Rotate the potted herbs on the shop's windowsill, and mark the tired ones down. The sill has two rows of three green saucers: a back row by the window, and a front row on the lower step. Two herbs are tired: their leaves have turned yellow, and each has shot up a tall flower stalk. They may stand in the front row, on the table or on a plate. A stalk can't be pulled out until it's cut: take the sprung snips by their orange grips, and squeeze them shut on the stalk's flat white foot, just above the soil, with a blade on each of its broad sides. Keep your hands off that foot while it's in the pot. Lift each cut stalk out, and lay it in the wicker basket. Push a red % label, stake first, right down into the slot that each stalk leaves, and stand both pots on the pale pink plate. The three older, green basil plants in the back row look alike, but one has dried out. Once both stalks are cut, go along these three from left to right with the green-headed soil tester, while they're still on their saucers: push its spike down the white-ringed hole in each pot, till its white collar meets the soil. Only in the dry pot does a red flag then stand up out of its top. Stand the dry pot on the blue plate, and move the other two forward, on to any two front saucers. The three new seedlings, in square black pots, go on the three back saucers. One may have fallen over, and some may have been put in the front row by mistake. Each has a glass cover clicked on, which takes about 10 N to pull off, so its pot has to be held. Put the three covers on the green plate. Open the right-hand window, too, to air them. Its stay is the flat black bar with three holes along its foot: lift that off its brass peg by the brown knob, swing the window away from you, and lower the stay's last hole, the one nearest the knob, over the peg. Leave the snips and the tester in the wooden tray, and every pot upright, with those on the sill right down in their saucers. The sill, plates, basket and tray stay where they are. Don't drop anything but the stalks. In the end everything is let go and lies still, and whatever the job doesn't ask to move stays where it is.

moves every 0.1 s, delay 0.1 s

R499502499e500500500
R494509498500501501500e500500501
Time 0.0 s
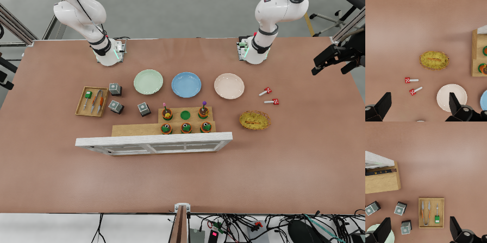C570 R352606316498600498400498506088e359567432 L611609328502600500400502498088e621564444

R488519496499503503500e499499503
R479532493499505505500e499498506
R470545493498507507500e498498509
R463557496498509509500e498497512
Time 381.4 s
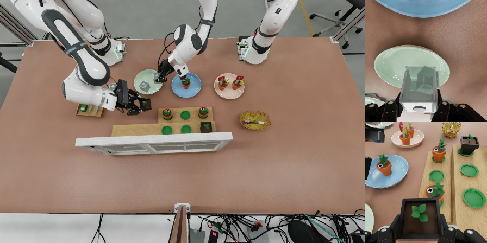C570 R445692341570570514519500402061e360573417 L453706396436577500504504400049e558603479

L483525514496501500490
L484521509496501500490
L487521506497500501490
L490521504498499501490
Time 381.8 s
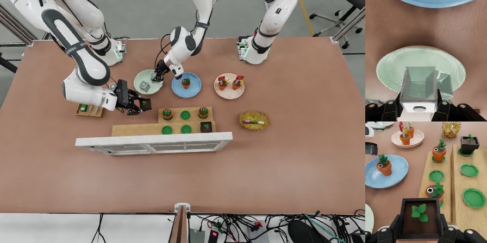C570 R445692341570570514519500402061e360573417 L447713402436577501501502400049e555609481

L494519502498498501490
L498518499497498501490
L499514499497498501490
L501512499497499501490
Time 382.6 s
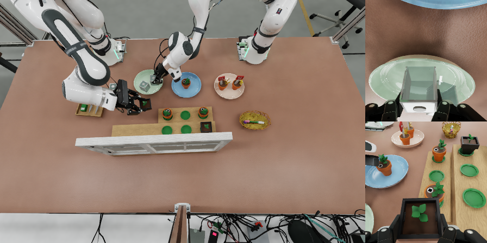C570 R445692341570570514519500402061e360573417 L445722403437577501502503400049e552615481

L501506499497500501490
L501503499497500502490
L501501500497500502490
L502500501497500502490
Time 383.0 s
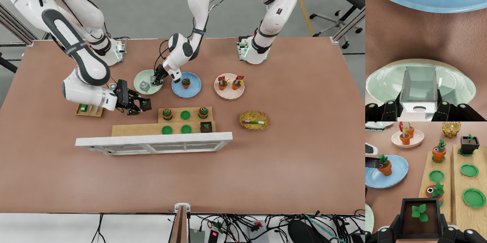C570 R445692341570570514519500402061e360573417 L444724402437577501502503400049e551617481

L502500501497500502490
L502501501497500501490
L503500502498500500515
L503500502499500500515
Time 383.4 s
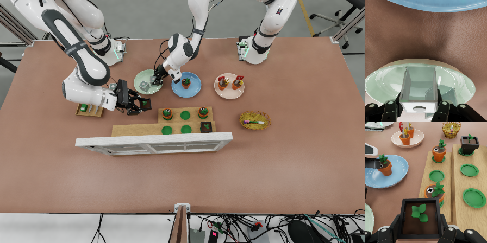C570 R445692341570570514519500402061e360573417 L444724402436576500502501400049e551617481

L503500502499500500515
L503500502500500500510
L503500502
L503499502
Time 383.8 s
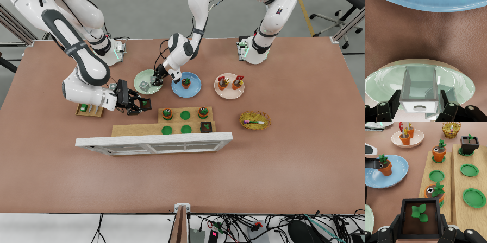C570 R445692341570570514519500402061e360573417 L444724402435576499502500400064e551617481

L503499501
L502498501
L501498501
L500497501
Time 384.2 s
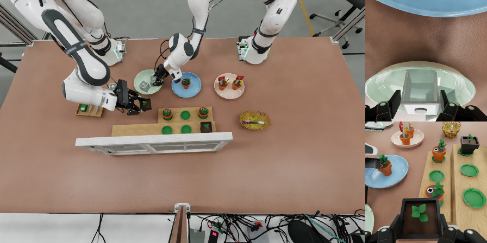C570 R445692341570570514519500402061e360573417 L445724402436577499502500400064e551617481

L500497501
L500497500
L500497500
L500497500
L500498501
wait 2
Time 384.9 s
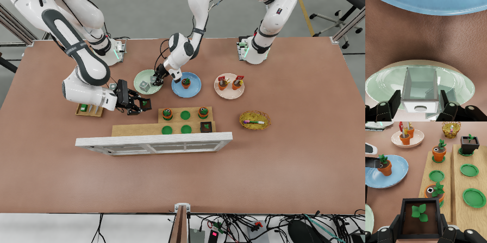C570 R445692341570570514519500402061e360573417 L445724402435576499502500400064e551616481

hold
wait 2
R512496493500503500490 L503497500
R525492486500505500490 L506494500
R537488479499507499490 L509490500
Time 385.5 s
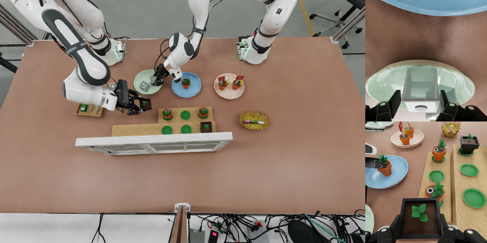C570 R445692341569571514518501402061e360573417 L445723402435576499502500400064e552616481

R536488479499506499490 L508491501
R542491476499506498490 L509489502
R545494473500507498490 L511488503
R549497469500507497490 L512487503
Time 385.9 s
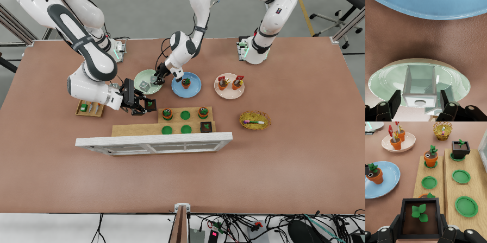C570 R454688338569572508512500401061e362573417 L447721402435576498503500400064e553613482

R542501473501506497490 L511489503
R542506471501505497490 L510491503
R542510469501506498490 L509493503
R546512465501507498490 L509493502
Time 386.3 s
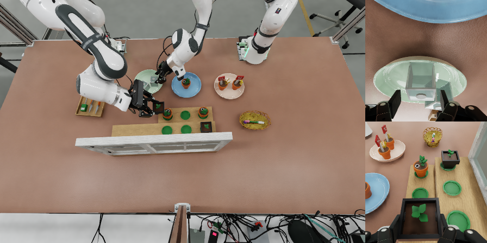C570 R465685333570571503505500400061e364575413 L450717402434575498504500400064e555610483

R540513470501505499490 L507495502
R541517471500505499490 L505496502
R542520469500506499490 L503498502
R545522467500507499490 L502499502
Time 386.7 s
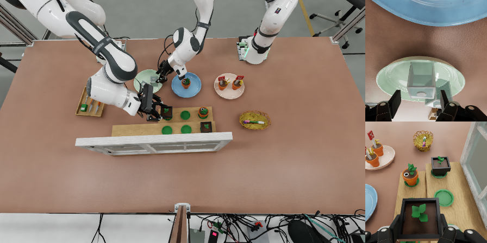C570 R476686327571571499499500400061e368580406 L451716402434575498504500400064e556608483

R539522472500505499490 L501500502
R539527472500505499490 L501500502
R538531472500506500490
R537533472500506500490
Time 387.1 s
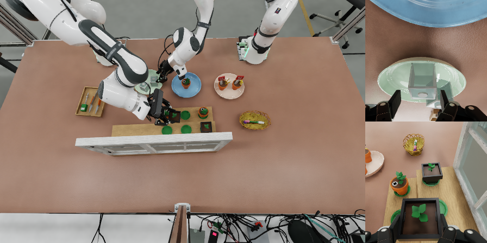C570 R486688321571570495493500400061e373586400 L452716403435576499502500400064e556608483

R536533474500506500490
R528528480500504500490
R523527481500503500490
R519526483500503501490
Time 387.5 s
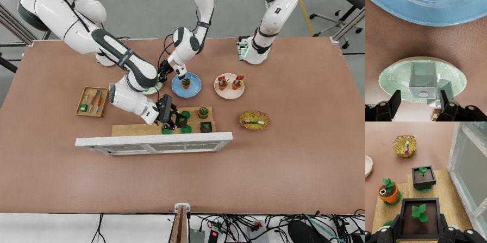C570 R494693317571570492488501401061e379592396 L452716403435576499501500400064e556608483

R517526484499503501490
R514525487
R513526490
R510527491
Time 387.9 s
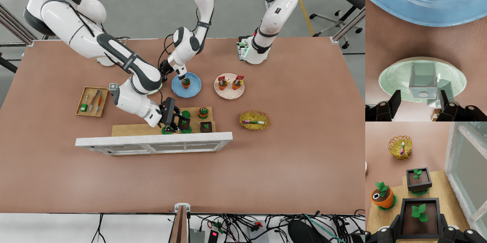C570 R497695314571569490485501401061e381595394 L452716403435576499501500400064e556608483

R508528491
R508529491
R508530492
R508528492
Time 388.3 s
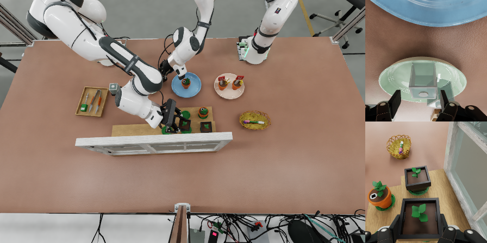C570 R498697314571569490485502401061e382597393 L452716403435576499501500400064e556608483

R508525493
R507522493
R507520494
R506520494
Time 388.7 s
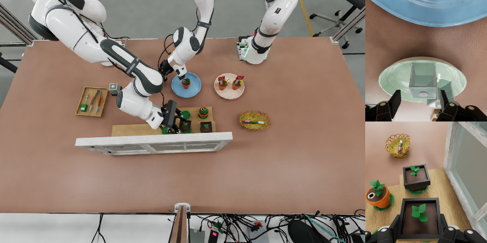C570 R498699313571569490484502401061e382599392 L452716403435576499502500400064e556608483

R506518495
R505514496
R503507497
hold
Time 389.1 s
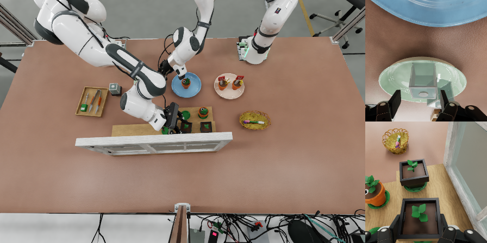C570 R500704312570570489485500401061e385602390 L452716403435576499502500400064e556608483

R499496499
R498495501
R498496503
R497498504
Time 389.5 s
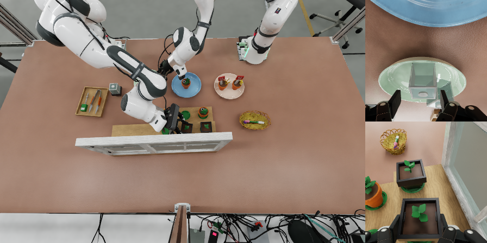C570 R500704311571570489484500401061e385603390 L452716403435576499502500400064e556608483

R497498504
R497498504
R497498504
R497498504
R497499504
R497500505
R497500505
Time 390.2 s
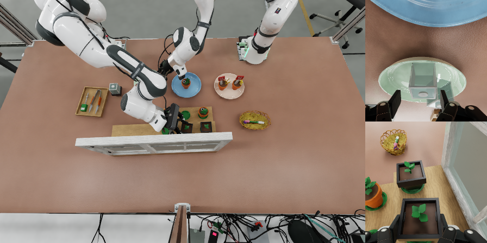C570 R500704311570570489484500401061e385602390 L452716403435576499502500400064e556608483

R498500503
R498500501
hold
hold
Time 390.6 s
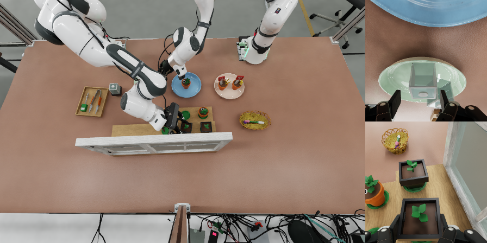C570 R500704312570570489485500401061e385602390 L452716403435576499502500400064e556608483

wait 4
R502502500
R501505500
R501507500
R501509500
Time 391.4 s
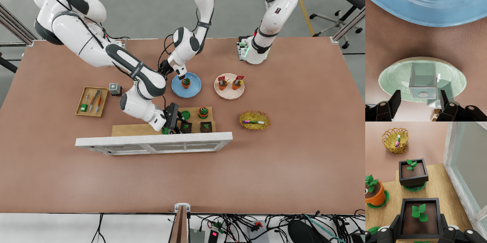C570 R499704312570571490485500401061e384602390 L452716403435576499502500400064e556608483

R501509499
R502508497
R502507496
R502507496
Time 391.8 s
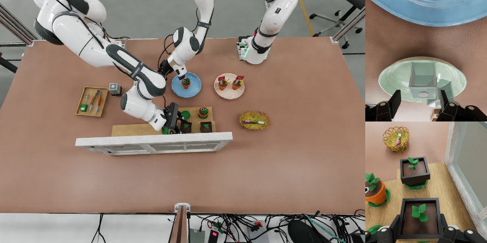C570 R499705313570571490485501401061e384602390 L451716403435576499502500400064e556608483

R502507496
R502507496
R502507496500501499525
R502506496500501499525
R502506497500501499525
R503503496499501499515
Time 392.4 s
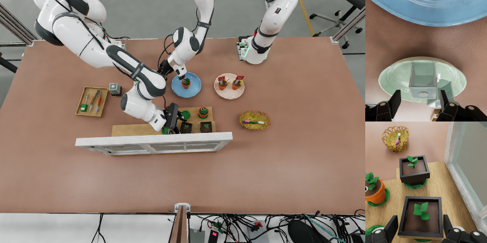C570 R499706313570571490485501401078e384602390 L451716403435576499502500400064e556608483

R504498496
R504495496
R503495498
R501496499
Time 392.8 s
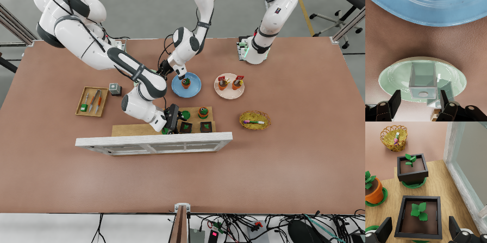C570 R499707312570570489484500401086e385604389 L451716403435576499502500400064e556608483

hold
hold
hold
hold
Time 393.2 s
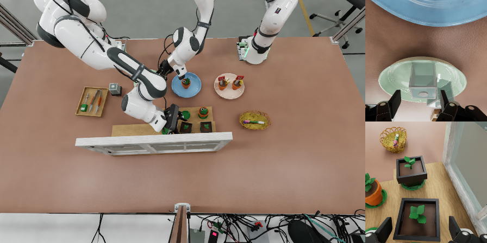C570 R500707312571570489484500401086e385604389 L451716403435576499502500400064e556608483

hold
hold
hold
hold
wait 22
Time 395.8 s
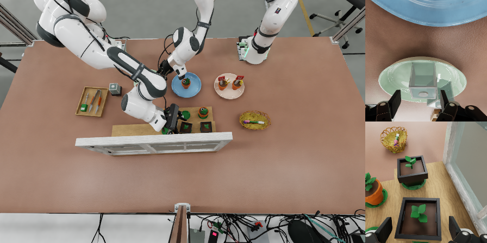C570 R500707312570570489484500401086e384603390 L451716403435576499502500400064e556608483

hold
R495495501
R490490502
R483484503
R478479504
R472472506501498500500
R469467509501497500500
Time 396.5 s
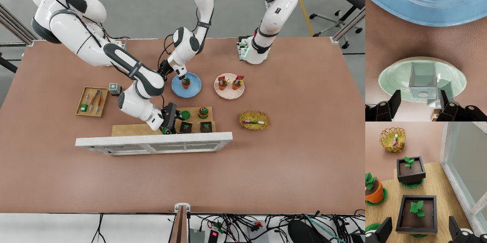C570 R496703312570571487483499402086e382599391 L451716403435576499502500400064e556608483

R471462512502492499500
R474460515502488498500
R470461520502483498500
R465463524502480498500
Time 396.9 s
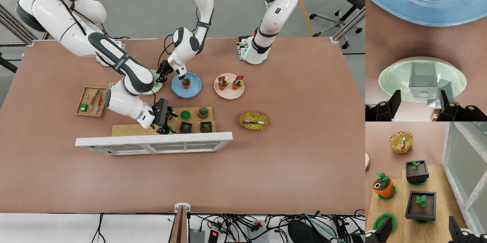C570 R488692314571570493490501401086e376591396 L451716403435576499502500400064e556608483

R459470526501480498500
R456477527501480498500
R456482527501480498500
R457487527501480499500
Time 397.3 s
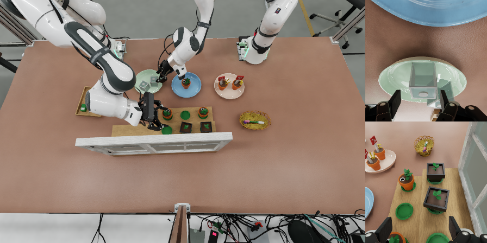C570 R476683320573568509509503400086e368585401 L451716403435576499502500400064e556608483

R457490527500480499500
R456492526500480500500
R455494526500480500500
R453496526500480501500
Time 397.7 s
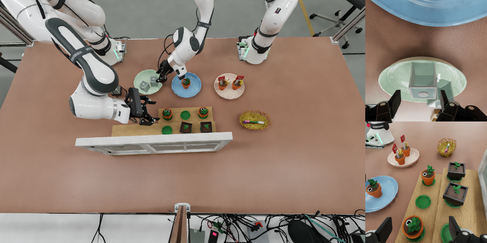C570 R464680328572565524528504404086e362581404 L452716403435576499502500400064e556608483

R453497525499480501500
R452499525499480501500
R452500525499479501500
R451501524499479501500
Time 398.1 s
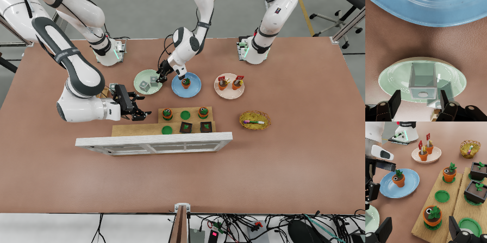C570 R452678336567564538546505411086e358580405 L452716403436576499502500400064e556608483

R450503523499479501500
R450505522499480500500
R449506521499480500500
R449508520499480501500
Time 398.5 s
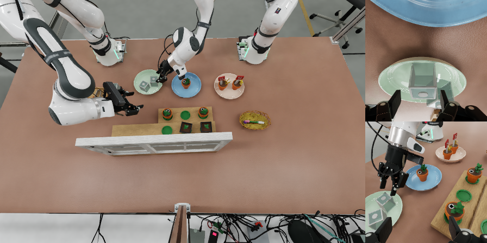C570 R439679344560562551562504422086e355580406 L452716403436576499502500400064e556608483

R448510520499480501500
R449512519500479501500
R449514519500479500500
R450517518500479500500
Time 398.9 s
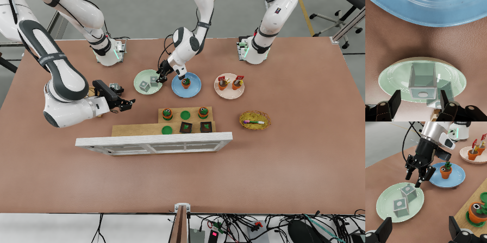C570 R425680352550561562576504435086e352580406 L452716403436576499502500400064e556608483

R451519517500480499500
R451523516501480499500
R451525516501480499500
R452527516501479499500
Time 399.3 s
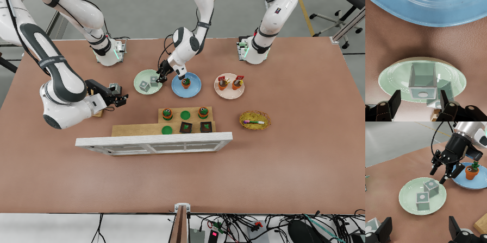C570 R413684359538560571587503451086e350581405 L452716403436576499502500400064e556608483

R454530515501479499500
R456533514501479499500
R457535513501479499500
R460540511501479499500
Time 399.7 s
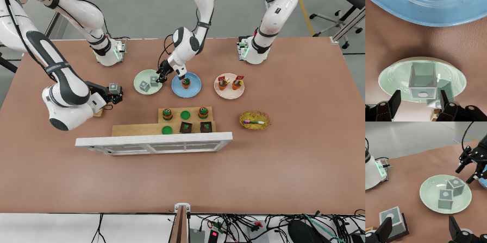C570 R401691366524559577595502469086e349583403 L451716403435576499502500400064e556608483

R465542508501480499500
R470541506501481500500e482528476
R476536502500484500500e481528478
R484533499500486500500
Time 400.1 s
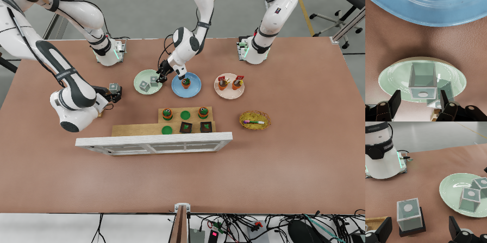C570 R392701371511557582599502486086e347587399 L451716403435576499502500400064e556608483

R488529495499489499500
R490526491499490499500
R491523489498492499500e478527483
R493521487497492499500e477528484
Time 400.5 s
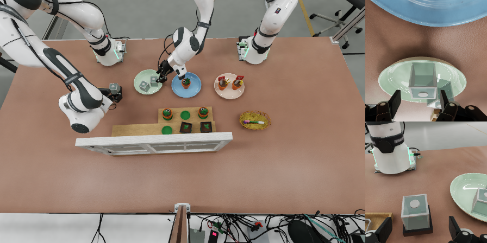C570 R389707374503555584600502496086e344592395 L451716403435576499502500400064e556608483

R495520486497494498500
R495519485498496499500
R495519484498496500500
R495518484497496500500e478529486
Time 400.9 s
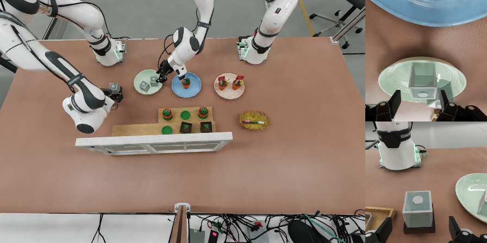C570 R388711374499555584600500502086e342595393 L451716403435576499502500400064e556608483

R497515485497497500500e479526488
R498512485498498501500
R497509485
R496508485
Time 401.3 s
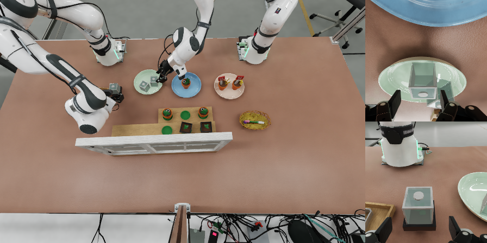C570 R388713374497555584600498505086e339598391 L451716403435576499502500400064e556608483

R496506485498500502500
R496506486497500502500
R497506488
R498506493
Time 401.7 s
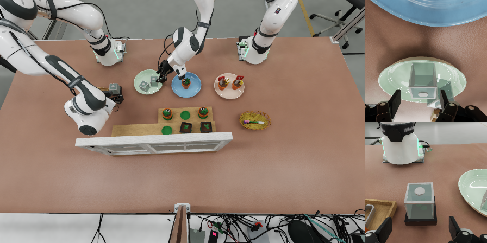C570 R387714372496556582600500505086e338600390 L451716403435576499502500400064e556608483

R499505498
R500503501
R500501502
hold
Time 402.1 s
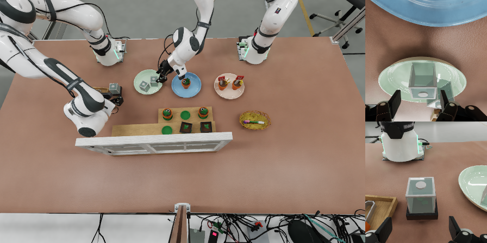C570 R387715370497556583600500504086e336603389 L451716403435576499502500400064e556608483

R499498501
R499498501
R498499501
R498499501
R498499501
R498499501
R498499501
R498499501
R498499501
R498499501
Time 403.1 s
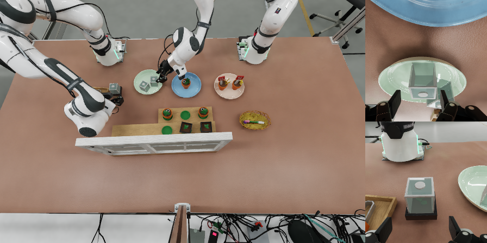C570 R387715370497557582600500504086e336603389 L452716403435576499502500400064e556608483

R499500502
R499500502
R500501502
hold
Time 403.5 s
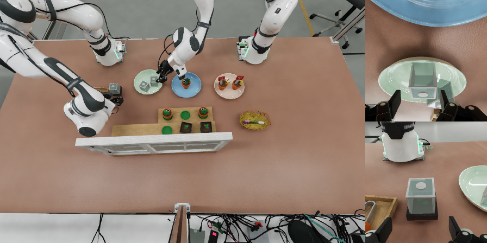C570 R387715370496557582600500505086e336602390 L452716403435576499502500400064e556608483

hold
hold
hold
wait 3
R501503504
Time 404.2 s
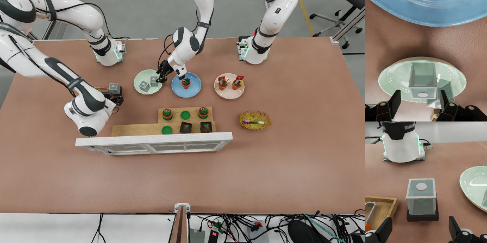C570 R387715371496557582600501505086e336602390 L452716403436576499502500400064e556608483

R501507509
R500509514
R500510517e485505502
R499510518e482507503
R499510517
